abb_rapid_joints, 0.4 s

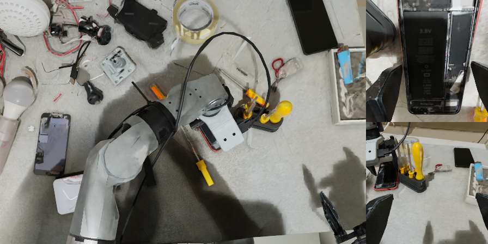R joints 17 -15 -71 -40 21 46 83, 163 -279 156, 89 37 -27, 38 -92 -2, 82. L joints -96 10 -100 48 -16 -11 -68, 312 -53 28, -3 -10 -99, -53 85 -7, 67. Camera 153 5 832, 18 0 -98, 1 -100 0
T_ROB_R: MoveAbsJ [17.2,-14.7,-71.4,-40.4,20.8,46.0,82.9], vmax, fine, tool0;
T_ROB_R: g_MoveTo 82.2;
T_ROB_L: MoveAbsJ [-96.4,9.7,-100.3,47.8,-16.4,-11.4,-68.3], vmax, fine, tool0;
T_ROB_L: g_MoveTo 66.9;

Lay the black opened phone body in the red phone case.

T_ROB_L: MoveAbsJ [-96.2,9.7,-100.3,47.8,-16.7,-11.4,-68.4], vmax, fine, tool0;
T_ROB_L: g_MoveTo 58.7;
